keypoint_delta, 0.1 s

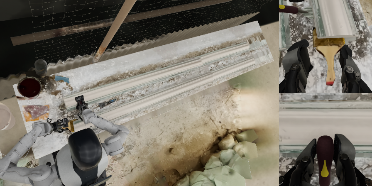R 238 1895 310, -25 76 60, 92 0 38, 29. L 142 1840 111, 81 56 17, 20 0 -98, 50. Camera 1956, 38 90 21, 92 -39 0

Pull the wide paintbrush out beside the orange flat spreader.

R505493489520489522467489500 L500500500501500495499500504
